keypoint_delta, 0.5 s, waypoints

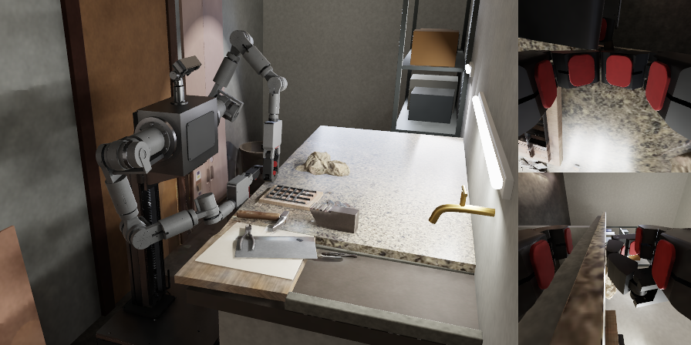R 6 800 2073, 41 1 91, 1 -100 0, 106. L 52 811 2069, -4 99 -15, 30 15 94, 0. Camera 798, 0 34 94, 100 0 0

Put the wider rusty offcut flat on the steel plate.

R507498516500499502500499500
